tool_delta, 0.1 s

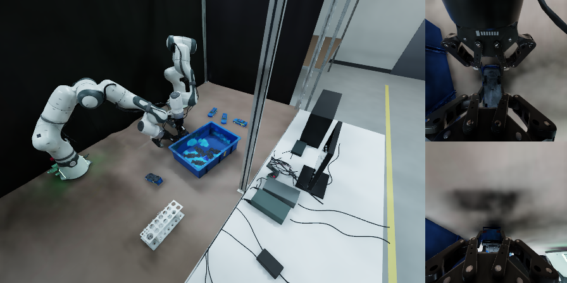R -289 995 1142, 53 72 45, -65 0 76, 49. L -256 967 1174, 0 100 1, -65 -1 76, 44. Camera 1020, 0 67 75, 100 0 0

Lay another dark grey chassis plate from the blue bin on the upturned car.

R500500500500500500460 L502498505500500500514
